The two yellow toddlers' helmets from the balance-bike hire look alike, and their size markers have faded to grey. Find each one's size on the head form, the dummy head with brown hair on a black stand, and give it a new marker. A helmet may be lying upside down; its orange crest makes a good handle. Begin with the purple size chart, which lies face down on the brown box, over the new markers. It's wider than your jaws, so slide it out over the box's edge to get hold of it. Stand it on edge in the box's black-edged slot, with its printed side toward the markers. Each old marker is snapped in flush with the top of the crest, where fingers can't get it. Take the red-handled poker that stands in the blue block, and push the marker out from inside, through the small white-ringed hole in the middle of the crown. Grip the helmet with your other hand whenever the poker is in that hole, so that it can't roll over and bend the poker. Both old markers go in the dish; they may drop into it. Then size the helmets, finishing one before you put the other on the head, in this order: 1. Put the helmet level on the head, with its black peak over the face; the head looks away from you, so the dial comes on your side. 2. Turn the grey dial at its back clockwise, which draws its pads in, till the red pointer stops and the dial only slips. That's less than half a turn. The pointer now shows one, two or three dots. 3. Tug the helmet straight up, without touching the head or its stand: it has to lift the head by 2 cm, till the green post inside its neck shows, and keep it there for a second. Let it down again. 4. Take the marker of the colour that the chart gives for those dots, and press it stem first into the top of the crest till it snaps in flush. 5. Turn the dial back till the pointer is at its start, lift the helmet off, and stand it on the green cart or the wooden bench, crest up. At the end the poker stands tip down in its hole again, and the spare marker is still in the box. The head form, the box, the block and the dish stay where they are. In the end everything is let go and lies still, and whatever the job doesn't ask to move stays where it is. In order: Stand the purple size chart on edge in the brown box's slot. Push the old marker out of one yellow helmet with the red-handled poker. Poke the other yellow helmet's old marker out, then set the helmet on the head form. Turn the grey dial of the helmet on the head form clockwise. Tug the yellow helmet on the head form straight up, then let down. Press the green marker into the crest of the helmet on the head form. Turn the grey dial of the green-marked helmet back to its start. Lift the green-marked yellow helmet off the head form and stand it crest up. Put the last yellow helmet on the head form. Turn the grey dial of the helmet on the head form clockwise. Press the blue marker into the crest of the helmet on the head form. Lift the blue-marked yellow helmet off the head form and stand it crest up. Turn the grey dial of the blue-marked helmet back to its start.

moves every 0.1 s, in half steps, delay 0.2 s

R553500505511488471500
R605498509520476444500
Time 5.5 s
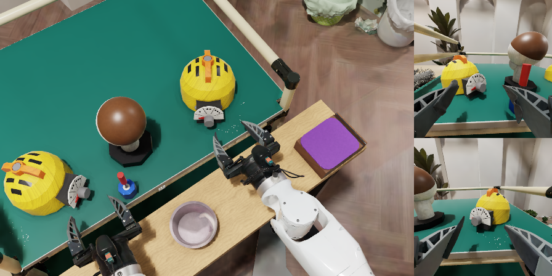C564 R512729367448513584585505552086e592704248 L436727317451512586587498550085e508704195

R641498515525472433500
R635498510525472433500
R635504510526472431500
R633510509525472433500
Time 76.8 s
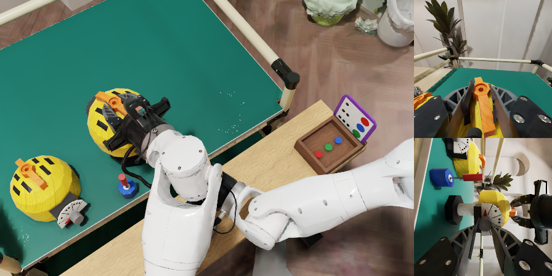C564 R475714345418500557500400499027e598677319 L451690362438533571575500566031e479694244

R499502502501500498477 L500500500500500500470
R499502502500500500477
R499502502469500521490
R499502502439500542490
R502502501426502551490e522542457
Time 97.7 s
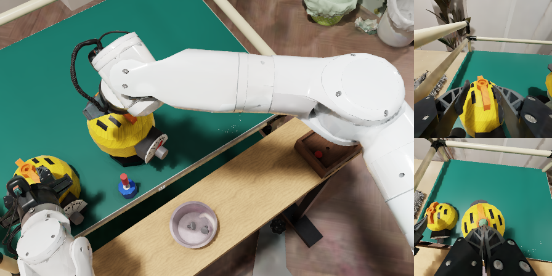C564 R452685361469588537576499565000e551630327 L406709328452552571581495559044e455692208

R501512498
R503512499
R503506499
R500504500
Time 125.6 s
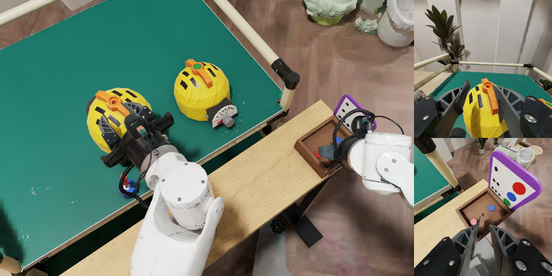C564 R580732357500588548600502495026e638678273 L453682350444528578581498559044e467694231

R508528498e506492506 L415526410503518507500
R501514498e506490506 L439522434500512504500
R504508498 L457524455495506504500
R501504498 L483520478
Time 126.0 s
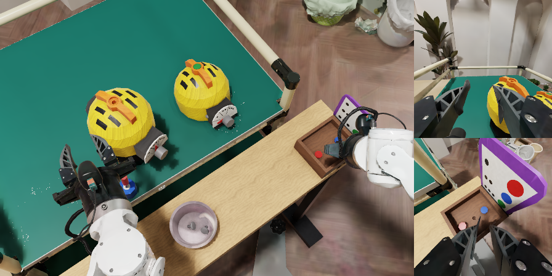C564 R584738359501589546600501496026e640676274 L438682334456520588589498545044e453691205

L491522488
L499518494
L499518494
L499518494
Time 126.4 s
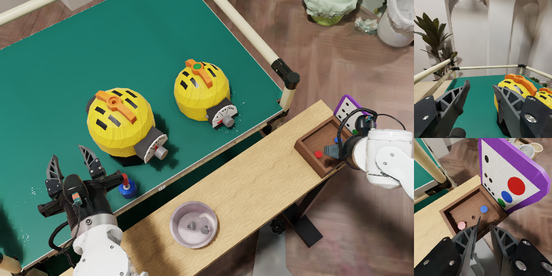C564 R584739358502589545600500496026e640675274 L435683331458519589590500543044e450687198

L499518494
L498514496
L499510497
L498506499
hold
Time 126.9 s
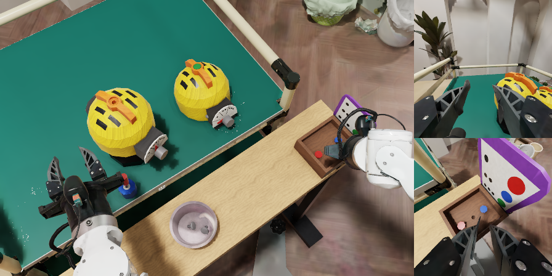C564 R584739358502589545600500496026e640675274 L435684330458520588590500543044e450687197

hold
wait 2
R500510514
R502520527
R501522533
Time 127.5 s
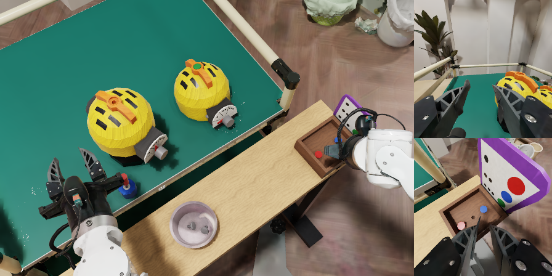C564 R584739359502589545600500496026e640676275 L434685330458521588590500543044e450687197

R502522532
R500522526
R499520521
R499518513
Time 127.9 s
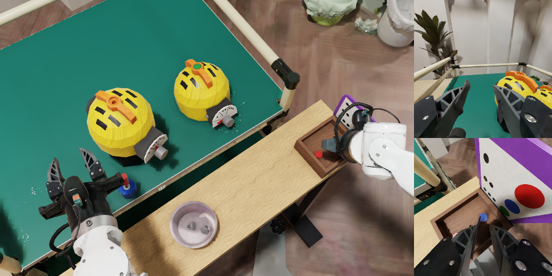C564 R584744365502589545600500495026e638677278 L434685330458521588590500543044e450687197

R500518512
R500512504500498500474
R499504502500498500474
R500500500500498500483
